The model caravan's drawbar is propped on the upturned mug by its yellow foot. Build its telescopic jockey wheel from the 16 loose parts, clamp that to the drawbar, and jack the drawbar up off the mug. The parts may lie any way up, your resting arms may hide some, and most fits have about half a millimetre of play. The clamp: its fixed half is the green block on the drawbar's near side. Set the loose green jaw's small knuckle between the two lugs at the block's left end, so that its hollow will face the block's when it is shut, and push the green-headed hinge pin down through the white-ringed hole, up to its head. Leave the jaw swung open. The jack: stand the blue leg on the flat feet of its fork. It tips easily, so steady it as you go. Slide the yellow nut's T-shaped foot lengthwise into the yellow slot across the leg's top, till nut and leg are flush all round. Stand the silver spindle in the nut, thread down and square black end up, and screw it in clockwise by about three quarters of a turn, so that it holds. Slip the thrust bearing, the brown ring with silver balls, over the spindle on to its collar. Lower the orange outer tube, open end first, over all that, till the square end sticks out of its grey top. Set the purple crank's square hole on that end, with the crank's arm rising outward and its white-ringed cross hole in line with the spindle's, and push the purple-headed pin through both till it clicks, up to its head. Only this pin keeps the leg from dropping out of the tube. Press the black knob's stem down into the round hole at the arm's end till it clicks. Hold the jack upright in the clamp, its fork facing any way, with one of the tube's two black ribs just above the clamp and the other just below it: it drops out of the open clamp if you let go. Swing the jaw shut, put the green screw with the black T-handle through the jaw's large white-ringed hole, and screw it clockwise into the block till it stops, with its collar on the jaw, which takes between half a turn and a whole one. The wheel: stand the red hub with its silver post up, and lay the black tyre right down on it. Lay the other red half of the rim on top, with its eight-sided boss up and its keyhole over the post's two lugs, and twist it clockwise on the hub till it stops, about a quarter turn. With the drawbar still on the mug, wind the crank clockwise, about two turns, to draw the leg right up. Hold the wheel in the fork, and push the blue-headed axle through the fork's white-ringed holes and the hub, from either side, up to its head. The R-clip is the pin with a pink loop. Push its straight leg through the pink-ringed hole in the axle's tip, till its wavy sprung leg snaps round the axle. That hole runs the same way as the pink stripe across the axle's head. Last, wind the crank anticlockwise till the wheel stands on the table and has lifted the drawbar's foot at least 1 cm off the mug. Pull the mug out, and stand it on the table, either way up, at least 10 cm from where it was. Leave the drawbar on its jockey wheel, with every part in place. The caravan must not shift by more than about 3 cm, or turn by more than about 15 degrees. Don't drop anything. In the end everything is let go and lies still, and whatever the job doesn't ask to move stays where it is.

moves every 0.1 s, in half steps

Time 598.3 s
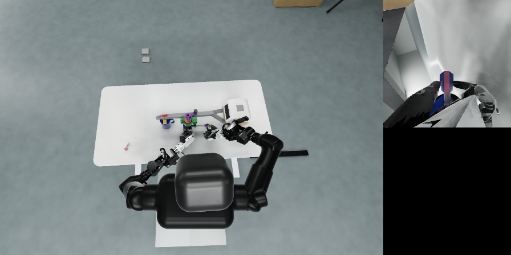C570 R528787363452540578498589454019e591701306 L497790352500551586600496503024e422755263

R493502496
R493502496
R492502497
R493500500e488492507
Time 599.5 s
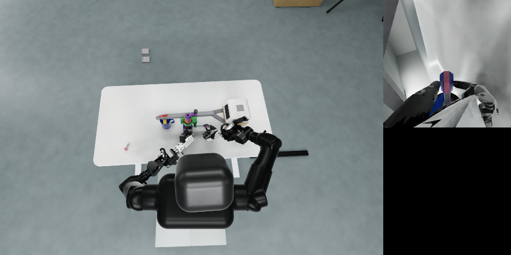C570 R526787363452540578499589454019e589700307 L497790352500551586600496503024e422755263

R489498498
R489498498
R489498498
R489498498
R490498496
R490496496
R490496496
R490498496
R490498496
R490498496
R490496496
R490496496
R492498497
R492498497
R493498496 L501500503
R492498497 L502498501
R492498497 L500496500
R494498498 L501496498
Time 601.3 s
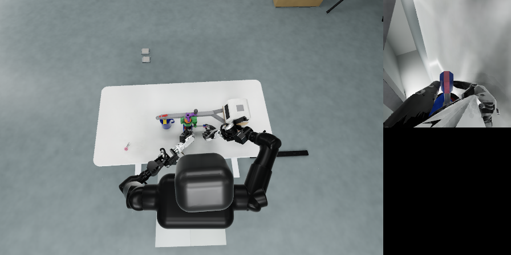C570 R526788363452540578499589454019e588700308 L497790352499551586600496503024e422755263

R493498500 L501498498
R493496500 L501500498
R494496498 L502500497
R492496497 L501502498
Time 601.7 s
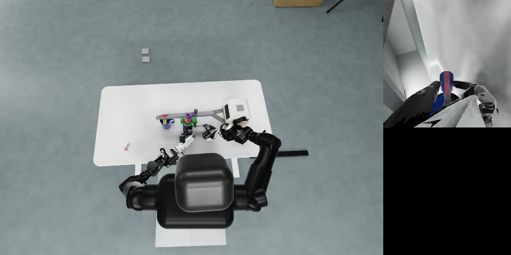C570 R526788363452540578499589454019e588700308 L497790352499551586600496503024e422755263

R493496496 L502502501
R493498496e492490505 L501502503
R492498497e492492505 L502502504
R492496502 L502498504
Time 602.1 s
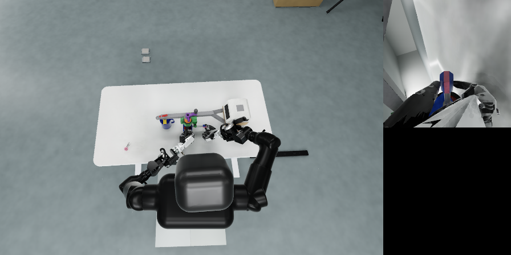C570 R525788363452540578498589454019e587699308 L497791352500551586600496503024e422755263

R494498501 L501494503
R494498501 L502492501
R496496500 L501492498
R496496500 L501494498
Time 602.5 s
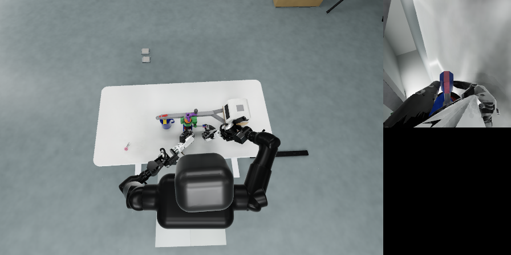C570 R525788363452540578498589454019e587699308 L497791352499552586600496503024e422755263

R495496497 L502496497
R494496498 L502496501
R496498500 L502498504
R496498500 L503498502
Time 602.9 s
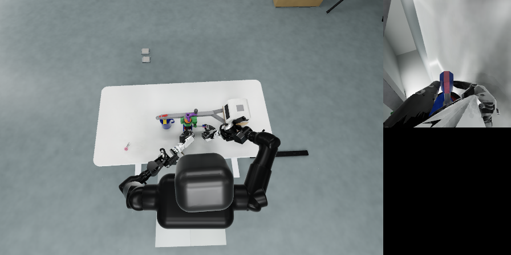C570 R525787363452540578499589454019e587699308 L497791352499552586600496503024e422755263

R496498500 L502496501
R496498500
R496498500
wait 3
R496498500 L502500501
R494498498 L500500500
R493498500
R490500501
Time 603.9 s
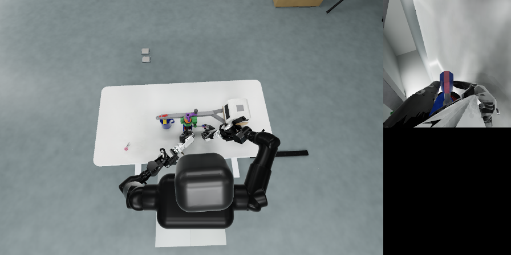C570 R524787363452540578498589454019e587699308 L497791352499551586600496503024e422755263

R488500500
R491500499
R490498501
R487498499
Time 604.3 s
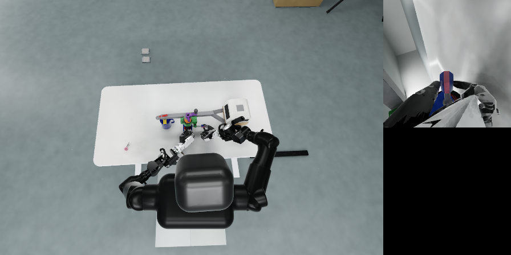C570 R523787363452540578498588453019e586699309 L497791352500551586600496503024e422755263

R484498499
R484498499
R488498500
R493498500
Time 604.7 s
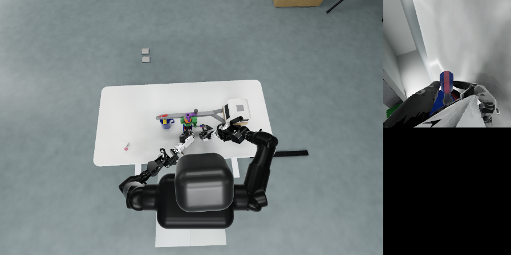C570 R521787362452540578498588453019e585700309 L497791352500551586600496503024e422755263

R496498500
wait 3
R493500500
R488500500
R486498500
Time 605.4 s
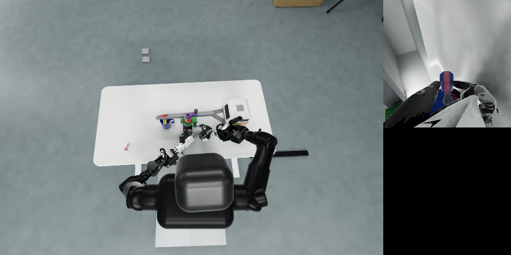C570 R520787362452540578498589453019e584700310 L497791352500551586600496503024e422755263

R486498500
R486498500
R484498499
R488498500
